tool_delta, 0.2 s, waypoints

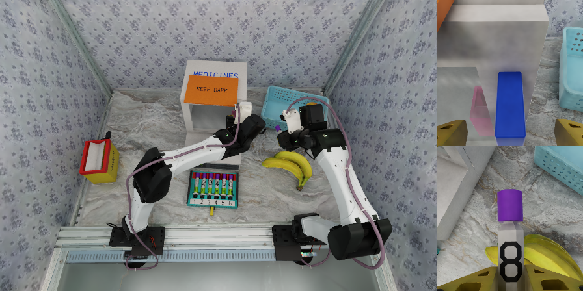R 237 735 457, -21 82 53, 93 0 36, 15. L 85 753 561, 7 43 90, 100 -1 -7, 55. Camera 978, 0 86 50, 100 0 0

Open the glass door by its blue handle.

R500500500500500500485 L502499500501501500501
